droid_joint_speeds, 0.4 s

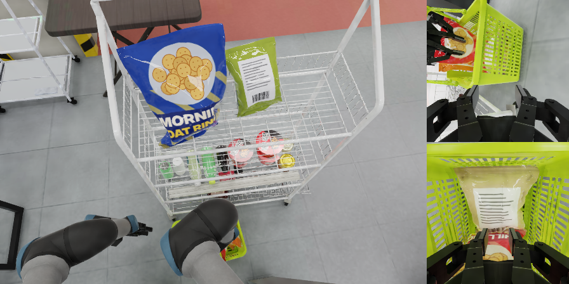R joints -148 32 63 -182 -97 -62, 292 56 196, 1 -14 -99, 100 8 0, 30. L joints -165 43 35 -130 -138 210, 374 301 200, -20 -82 -53, -15 56 -81, 50. Camera 152 1 1651, 42 -7 -91, -15 -99 1

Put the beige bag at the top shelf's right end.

[-0.02, 0.15, -0.19, 0.02, 0.00, -0.05, 0.65, 0.00, 0.00, 0.00, 0.00, 0.00, 0.00, 0.41]
